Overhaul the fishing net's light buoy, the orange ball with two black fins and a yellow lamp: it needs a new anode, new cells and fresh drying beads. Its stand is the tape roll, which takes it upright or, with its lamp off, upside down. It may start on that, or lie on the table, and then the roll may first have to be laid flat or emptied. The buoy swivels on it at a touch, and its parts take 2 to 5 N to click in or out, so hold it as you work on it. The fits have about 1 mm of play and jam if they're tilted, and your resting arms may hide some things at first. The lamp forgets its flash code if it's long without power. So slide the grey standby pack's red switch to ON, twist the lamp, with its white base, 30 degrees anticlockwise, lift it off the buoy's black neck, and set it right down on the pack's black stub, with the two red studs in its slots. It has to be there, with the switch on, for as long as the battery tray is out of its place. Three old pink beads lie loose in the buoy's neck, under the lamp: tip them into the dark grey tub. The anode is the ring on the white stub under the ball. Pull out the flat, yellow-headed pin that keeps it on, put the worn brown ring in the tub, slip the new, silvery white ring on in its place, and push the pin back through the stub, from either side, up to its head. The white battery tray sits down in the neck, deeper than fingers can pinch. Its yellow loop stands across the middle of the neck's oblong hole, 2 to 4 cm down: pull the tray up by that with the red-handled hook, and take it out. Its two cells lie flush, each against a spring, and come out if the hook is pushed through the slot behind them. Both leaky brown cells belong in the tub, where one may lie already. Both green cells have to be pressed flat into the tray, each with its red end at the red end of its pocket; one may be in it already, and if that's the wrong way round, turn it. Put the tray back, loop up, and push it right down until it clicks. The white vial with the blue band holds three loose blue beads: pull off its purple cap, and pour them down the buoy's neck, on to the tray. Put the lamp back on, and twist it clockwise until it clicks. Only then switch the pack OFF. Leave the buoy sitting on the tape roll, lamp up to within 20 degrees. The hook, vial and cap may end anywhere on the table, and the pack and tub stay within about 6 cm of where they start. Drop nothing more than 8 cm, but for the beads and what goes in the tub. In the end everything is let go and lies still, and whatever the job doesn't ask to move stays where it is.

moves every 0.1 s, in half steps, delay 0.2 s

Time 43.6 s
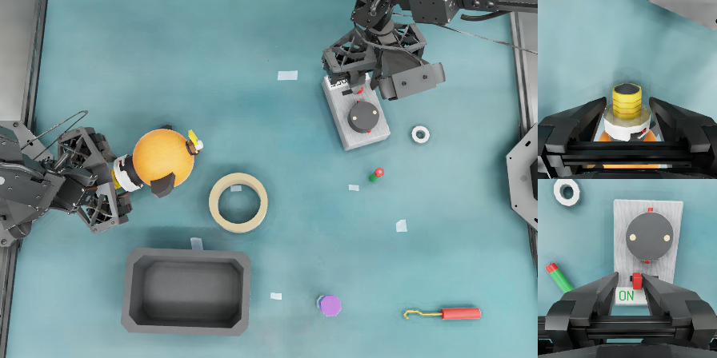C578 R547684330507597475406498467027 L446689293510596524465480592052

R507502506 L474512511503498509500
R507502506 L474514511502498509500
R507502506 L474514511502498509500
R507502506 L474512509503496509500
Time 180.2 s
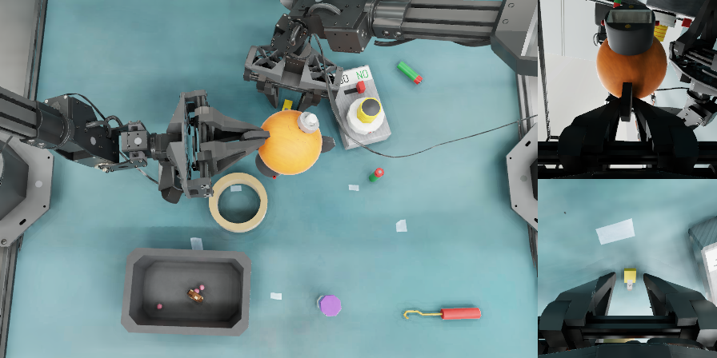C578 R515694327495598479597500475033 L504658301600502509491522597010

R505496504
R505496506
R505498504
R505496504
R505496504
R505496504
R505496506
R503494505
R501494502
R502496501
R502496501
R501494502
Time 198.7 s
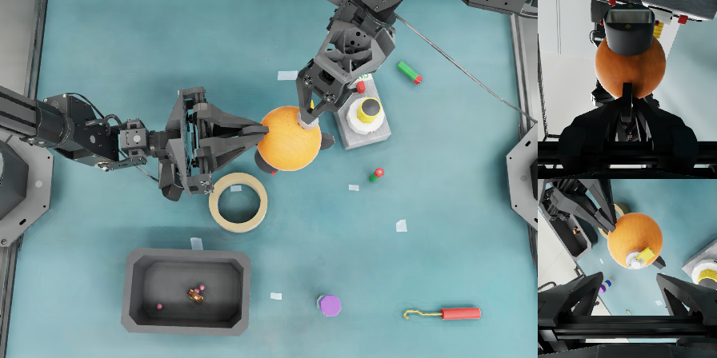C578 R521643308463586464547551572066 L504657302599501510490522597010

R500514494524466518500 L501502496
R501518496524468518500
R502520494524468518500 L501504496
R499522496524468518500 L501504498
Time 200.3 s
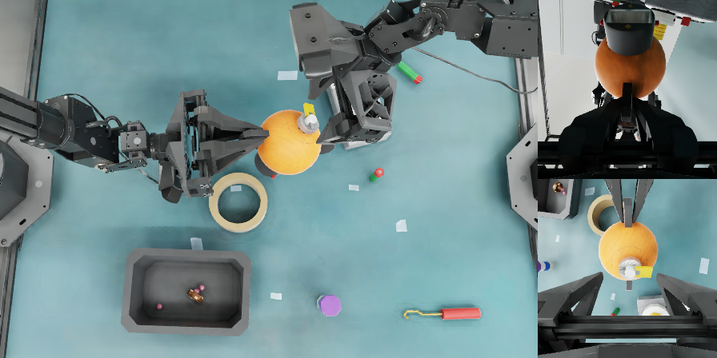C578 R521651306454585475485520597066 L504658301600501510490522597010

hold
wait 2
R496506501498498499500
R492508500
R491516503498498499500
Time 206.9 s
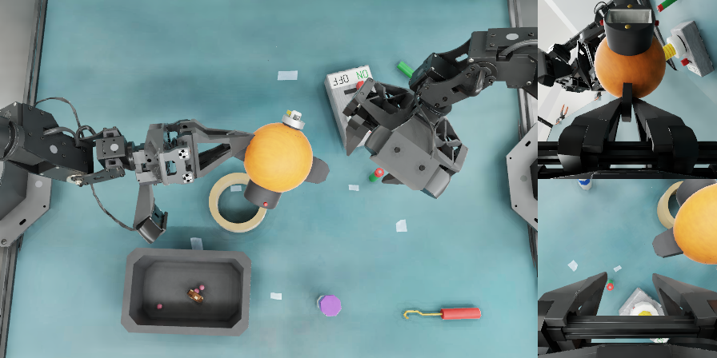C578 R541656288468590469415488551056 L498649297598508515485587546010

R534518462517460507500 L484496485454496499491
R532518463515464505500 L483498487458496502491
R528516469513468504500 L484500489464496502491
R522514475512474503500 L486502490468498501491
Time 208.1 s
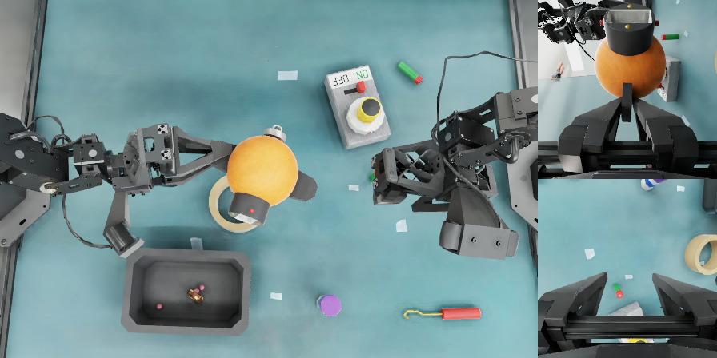C578 R551661277475593473403475505056 L493649293598516515484599498010

R506506495 L497502497
R505504497
R505504497 L499502496
R503504497
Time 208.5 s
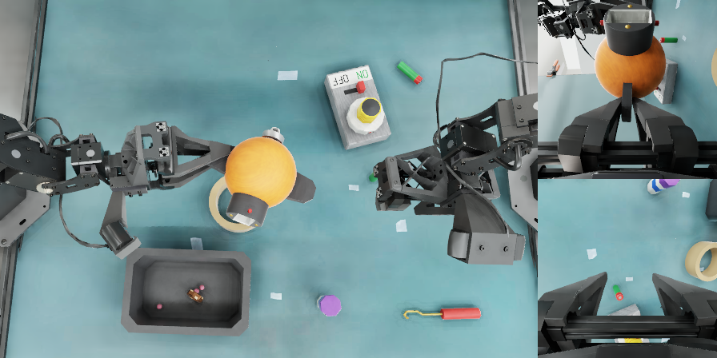C578 R552661276475593473403475501056 L492649293598517514484599494010

R504506499
R502504499 L499502496
R502504499 L499502496
R504504499
R502504499
R502504499
R502504499
R504504499
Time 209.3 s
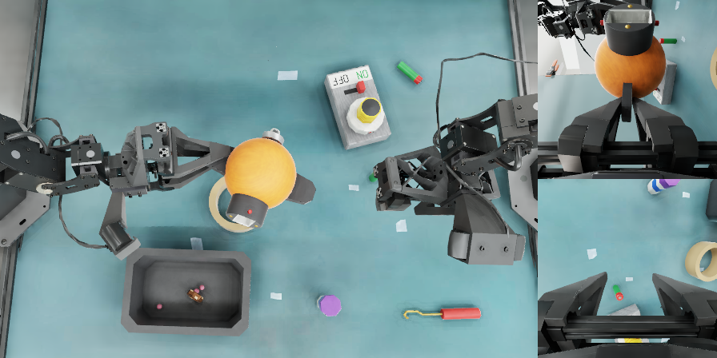C578 R552661276475593473403475501056 L492649293598517514484598493010

R502504499
R504504499
R504506499
R502504499
R502504499
R504504499
R502504499
R502504499
R504504499
R502504499
R502504499
R504504499
R515510486506486502500 L495498496484498499491
R525516472512472503500 L488500492469496499491
R534520462515462505500 L484500489460494501491
R534520462517458505500 L483504487458494502491
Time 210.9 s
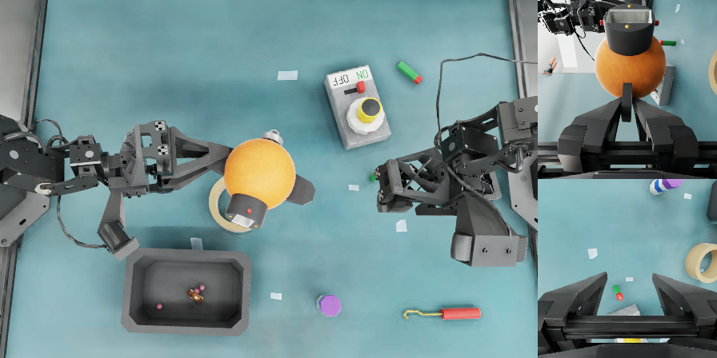C578 R554662274476594474404473493056 L491649292597518514484597483009

R535522465517458505500 L485504487458494502491
R535524465517460505500 L485506487458494502491
R535524465517460505500 L486508490458494502491
R535522465517460505500 L486510490459494505491
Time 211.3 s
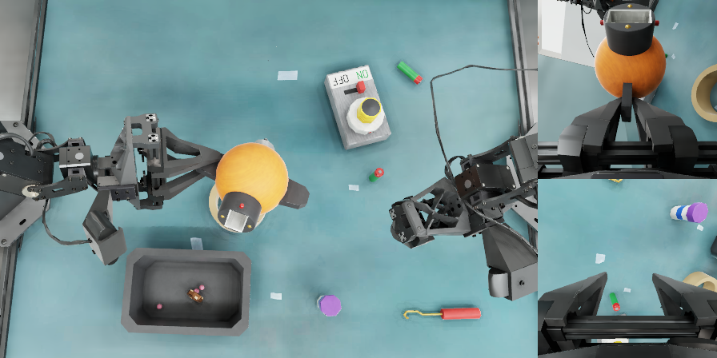C578 R559665267478595478410472466056 L489649290597522512485589457010

R535522465517460505500 L488510492459492505491
R535522465517460505500 L488512490458492506491
R535524467517458505500 L488514490458490506491
R535524467517458505500 L490516491458490506491
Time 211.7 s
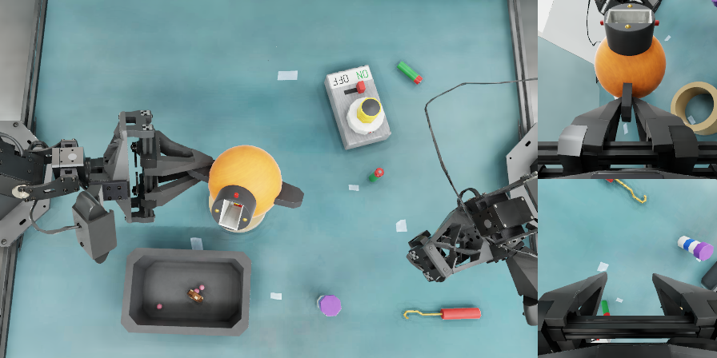C578 R565668260480596482423473443056 L486650288596527510487573433010

R535524467519460506500 L490518491460490507491
R535526465519460506500 L492518493460490507491
R537528467519460506500 L492520493460488509491
R536530469520460504500 L492520491462488510491
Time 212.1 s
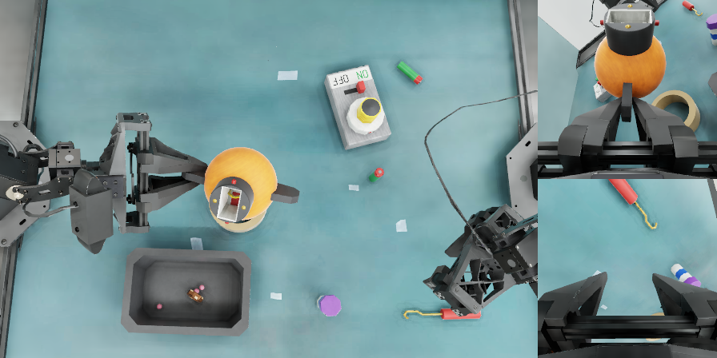C578 R570670254479597486442476422056 L485653287594532509490552415009

R536528469520460504500 L492520491462488510491
R536528469520460504500 L492520491462488508491
R536528469520460504500 L493522494464488508491
R536528469519460506500 L496522493466488509491
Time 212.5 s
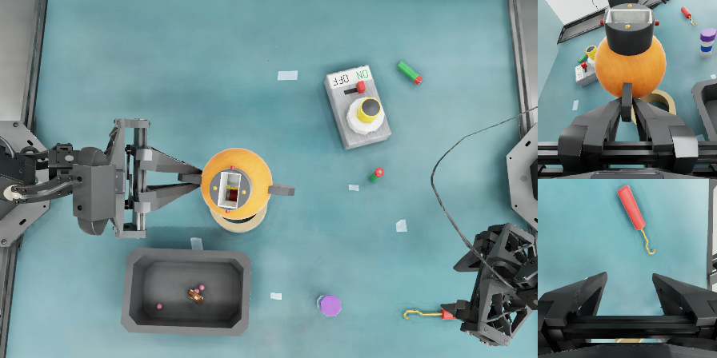C578 R577674246478597491467484407056 L483657285591540508498525403009

R534528468519460506500 L495528494470488510491
R534528470519460506500 L495530494472490509491
R530532476518464503500 L497538495483494508491
R523532480515472505500 L497544497494500507491
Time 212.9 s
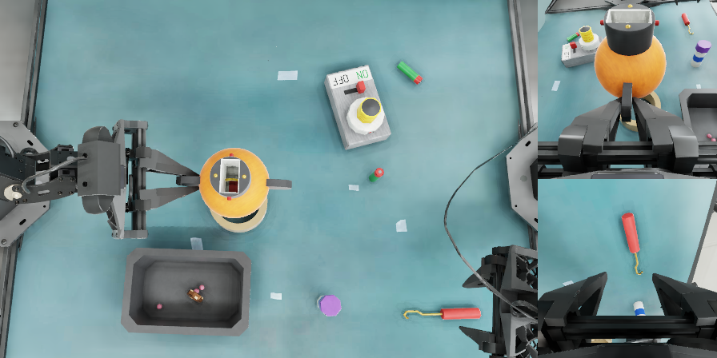C578 R583677240476597495491493401056 L482660284589544506506503400009

R515526486512480503500 L499540502
R509526492508488502500 L499524502
R504526499506494500500 L499514502506502502491
R502526501 L500510506
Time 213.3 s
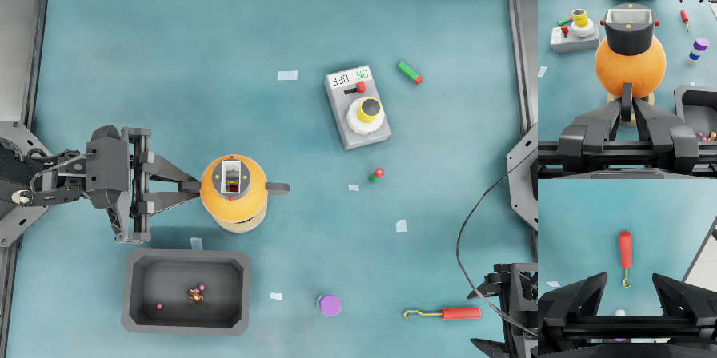C578 R585681238474597497503497400056 L481664283589546504505500400009

R505526506 L500510506
R505526504 L498510506
R507528506504498499500 L501508504
R507524506 L501508504
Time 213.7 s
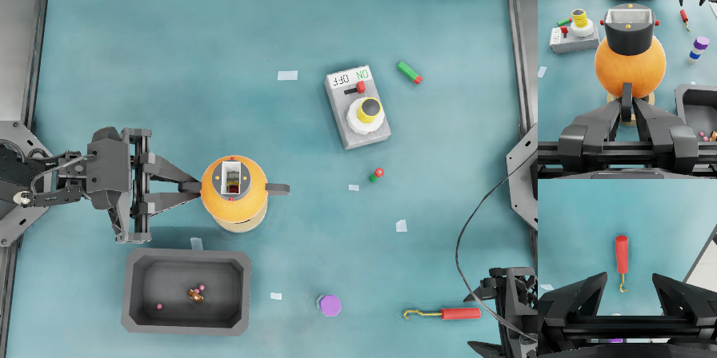C578 R585684237474597497504498400056 L481664283589545505505500400009

R504518507 L500508506
R504514507 L500508506
R504510507 L500508506
R503510509 L501508504
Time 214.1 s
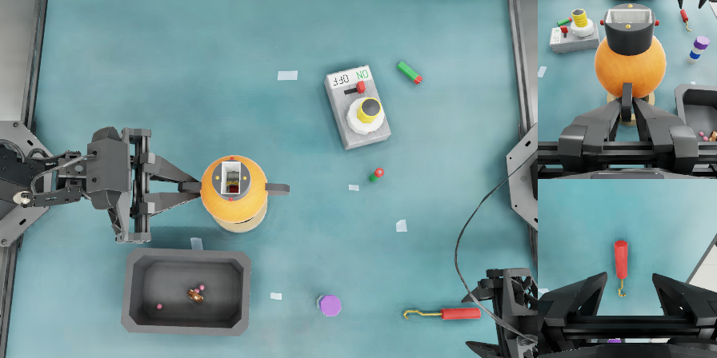C578 R585685237474596497505498400056 L481665283589545505505500400010

R505510510 L499508504
R504510507 L501508504
R504510507 L500508506
R504510507 L500508506
R504510507 L500508506
R504508507 L499508504
R504508507 L501508504
R503504503 L501508504
R503504505 L499506504
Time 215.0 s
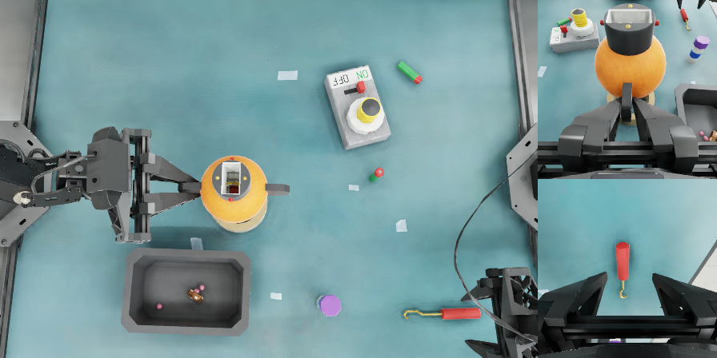C578 R585686237474597498505499400056 L481665283589546505505500400010

R503504505 L501504504
R501502502 L501504504
R501504502 L501504504
R501504502 L501504504
R501502502 L501504504
R501502502 L501504504
R501502502 L501504504
R501502502 L501504504
R501502502 L501504504
R501502502 L501504504
L501504504
L501504504
L500510506
L500516506
L502518507
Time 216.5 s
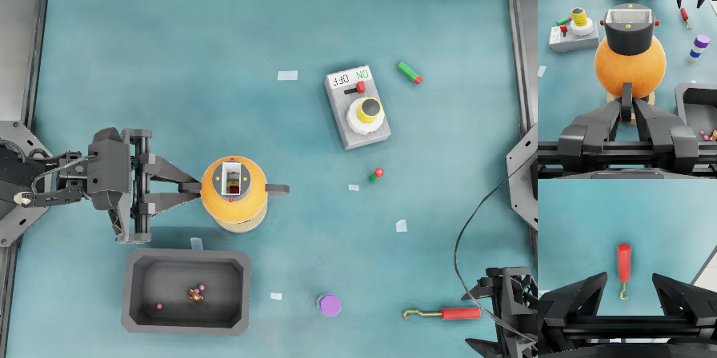C578 R585686237474597498505500400056 L481665283589546504505501400010

L502520509
L502522509
L502520509
L500520508
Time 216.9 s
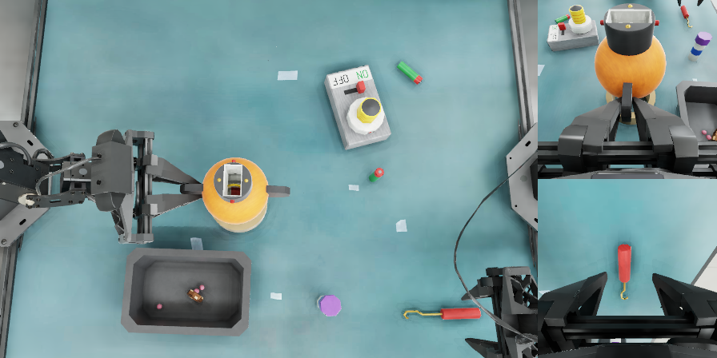C578 R585686237474597498505500400056 L482668283589546504505501400010

L498522508
L498520506
L500520506
L501520504
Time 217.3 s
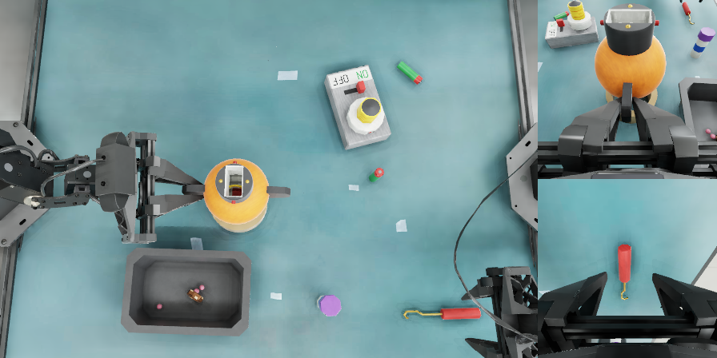C578 R585687238474597499505500400056 L482670284589546505505501400010

L498520506
L498520508
L496520505
L496520505
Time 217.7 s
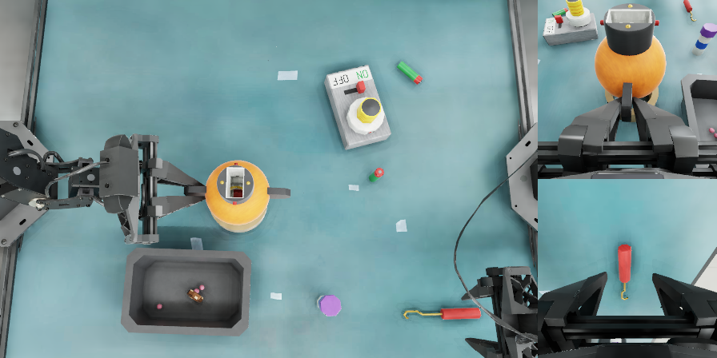C578 R585687238474597499505500400056 L482673284589546504504501400010

L497522503
L498520501
L498516499
L496516499
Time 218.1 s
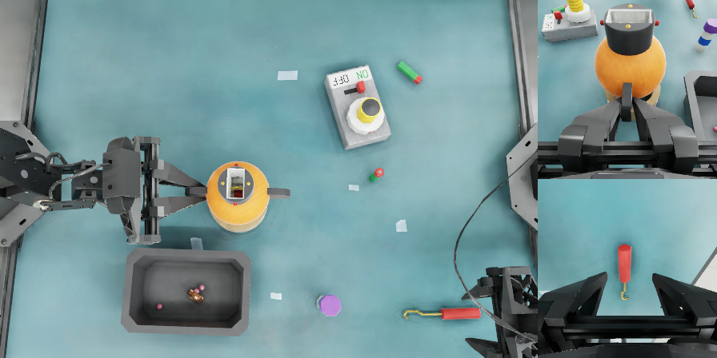C578 R585687238474597499505500400056 L482676284589546505505501400010

L497518495
L497518495
L497518495
L496518499
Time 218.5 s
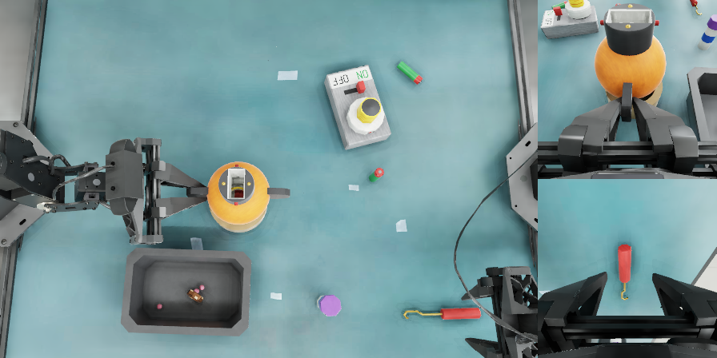C578 R585687238474597499505500400056 L482678284589546506506501400010

L500500500500500500491
L500500500
hold
hold
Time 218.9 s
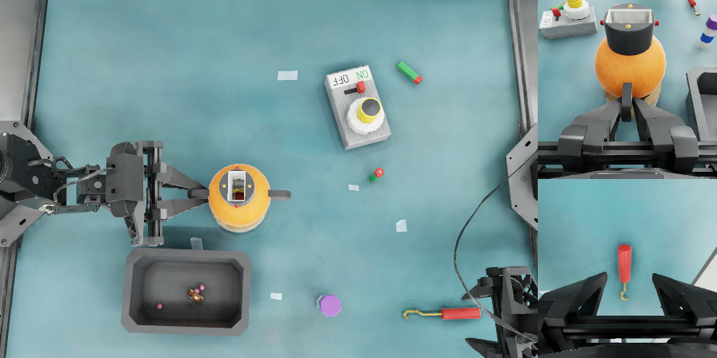C578 R585687238474597499505500400056 L483678283589545505506501400010

hold
L496502499502500501491
L493502496505502504491
L493506496
L494510498
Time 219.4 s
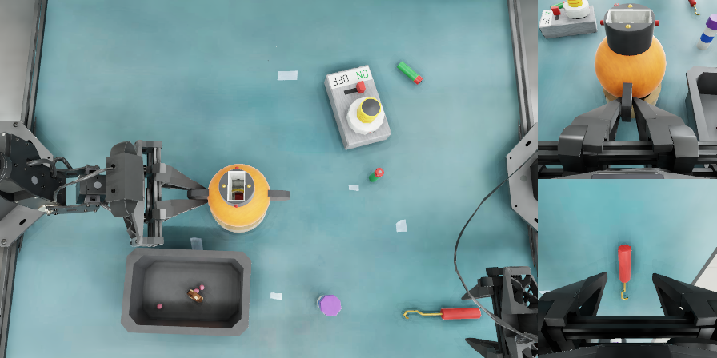C578 R585687238474597499505500400056 L482678283589545506506502400009

L496512499
L496516499
L494520498
L494522498
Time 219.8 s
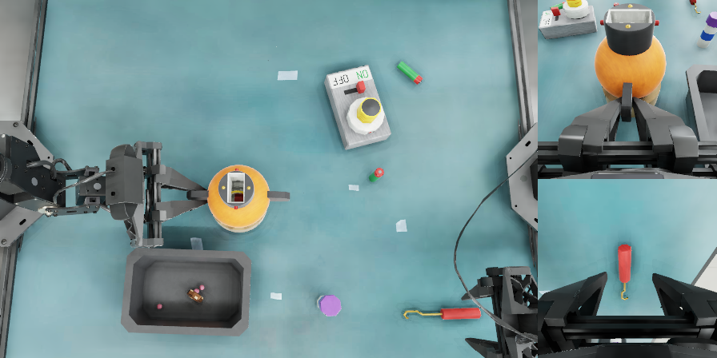C578 R585687238474597499505500400056 L483679283589544506505503400010

L500500500500500500491
L500500500
hold
hold
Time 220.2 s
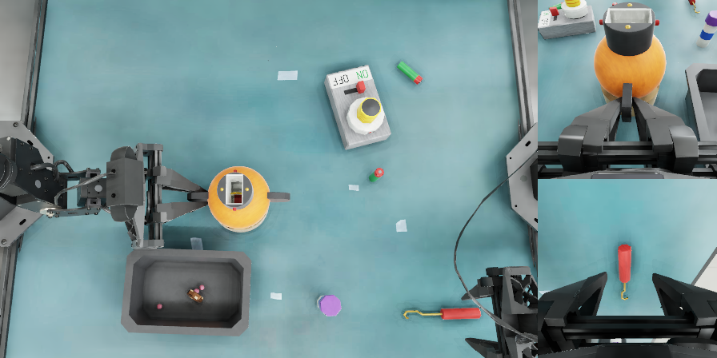C578 R585687238474597499505500400056 L483679283589544506505502400010

hold
R497508503500500500487
R495514509500502500487
R495520509500502500492
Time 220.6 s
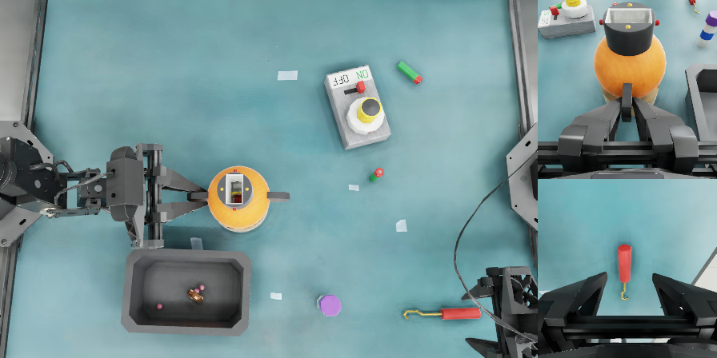C578 R585687237474597498505500400050 L483679283589544506505502400010

R497522512
R497514510
R498512508
R496514505
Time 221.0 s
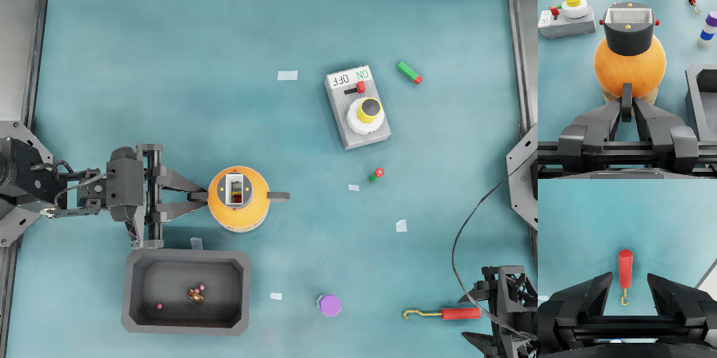C578 R585690238474597498505499400043 L483679283590544506505502400010

R496516505
R496516505
R498516508
R498514508
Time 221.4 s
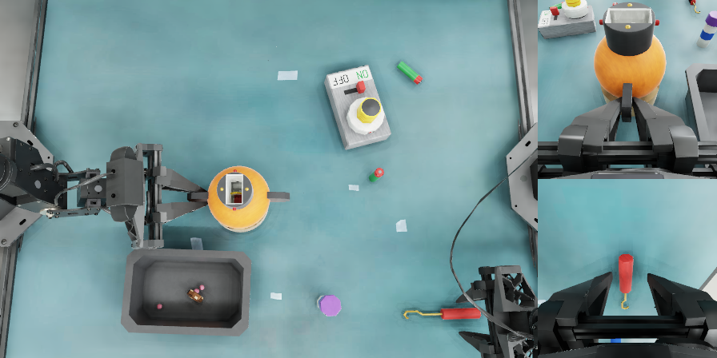C578 R585692238474597498505499400043 L483679283590544506505502400010

R498508506
R498504506
R498502506
R498502506
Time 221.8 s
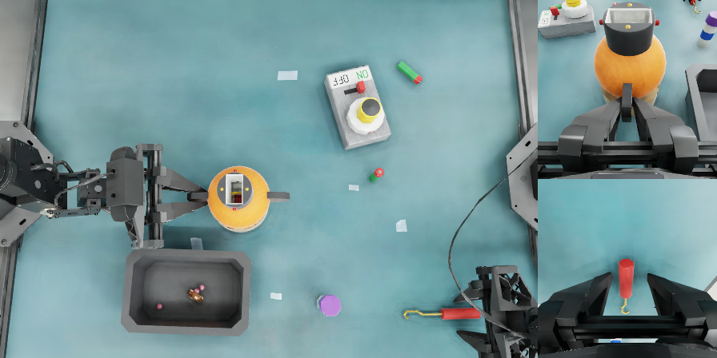C578 R585693238474597498505499400043 L483679283590544506505502400010

R498502506
R498502506
R498502506
R498502506
R498502506
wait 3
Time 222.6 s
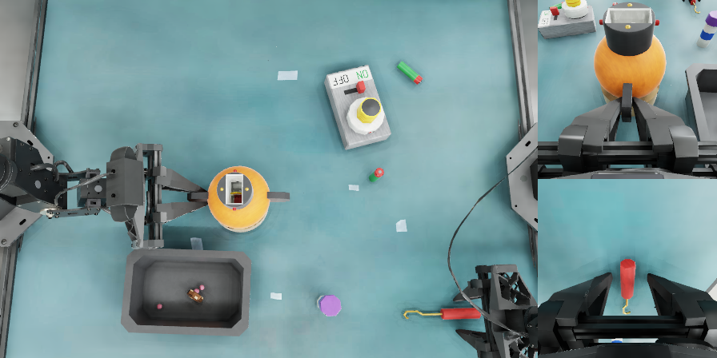C578 R585694238474597498505499400043 L483679283590544506505502400010

R499500502500502500460
R499500502500502500460
R500500500500502500473
R500500500500500500486
R500500500500500500486
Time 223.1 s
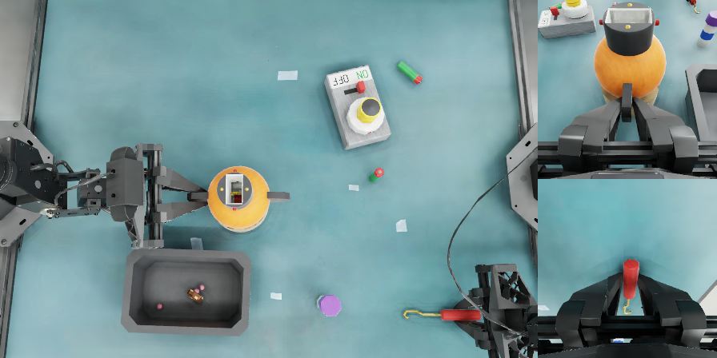C578 R585694239474597498504499400015 L483679283590544506505502400010

R500500500500500500486
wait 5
R488490505492514500490
R478482510484528499490
R466472515477538500490
R465468513475540501490
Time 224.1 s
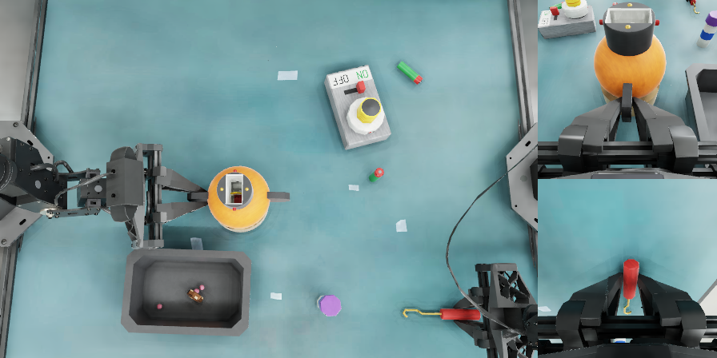C578 R583693240475597497497496400015 L483679283590544506505502400010

R466468511475540501490
R466468511475540501490
R465468513475540501490
R463466512474538503490
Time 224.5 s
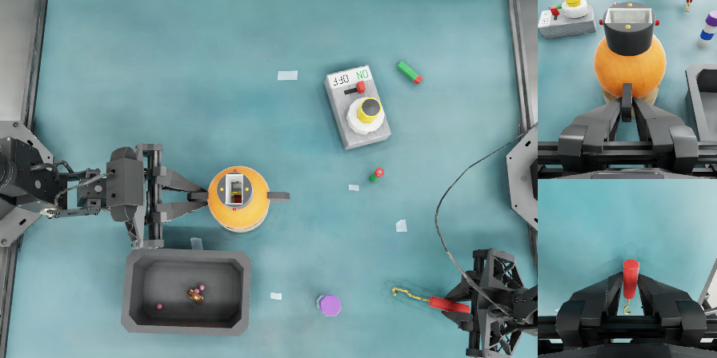C578 R577689242473596490473483405015 L483679283590544506505502400010

R461466511472538504490
R461466511472540504490
R461466513472540504490
R461464513474538505490
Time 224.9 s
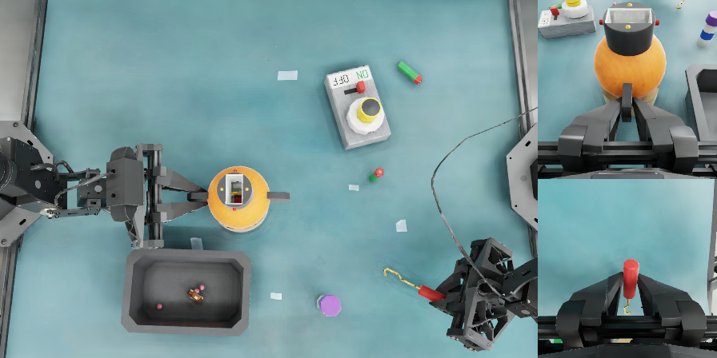C578 R571684245469593483452469418015 L483679283590544506505502400010

R459464513472538504490
R459462513472538504490
R456462514471538506490
R456460514471540506490
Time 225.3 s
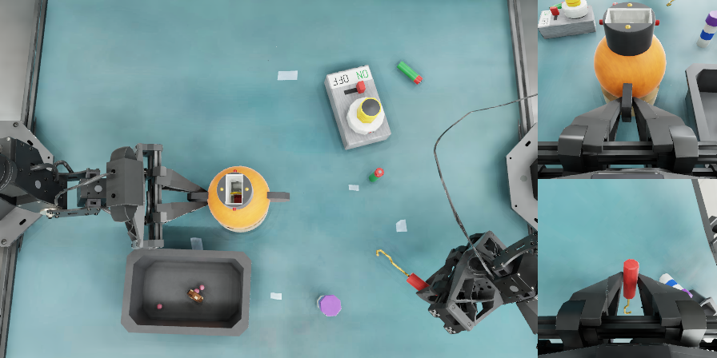C578 R565679248463590477436457437015 L483679283590544506505502400010

R454458514471540506490
R454456514471538508490
R449454512470538510490
R446450513468538509490
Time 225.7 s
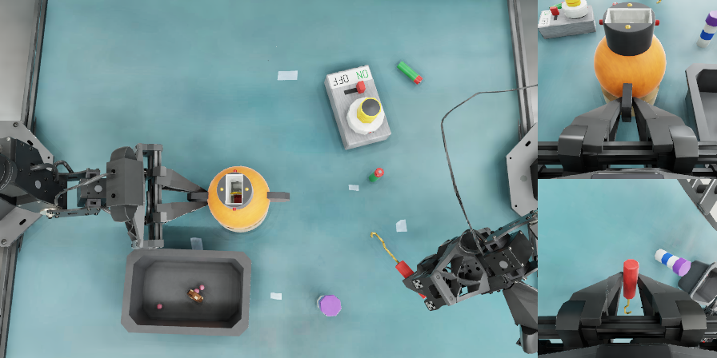C578 R558674252455585474424448460015 L483679283590544506505502400010

R444448513468538509490
R440444513467538511490
R440442513469538512490
R439442515469538512490
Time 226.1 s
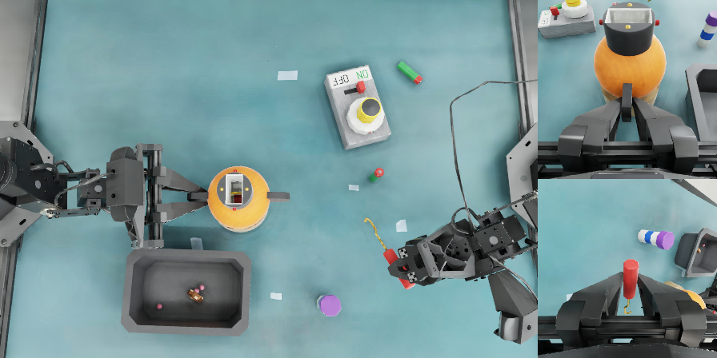C578 R551669255446579471420441487015 L483679283590544506505503400010

R456454508478524510490
R473466500487512509490
R481472494493504508490
R485476494496502507490
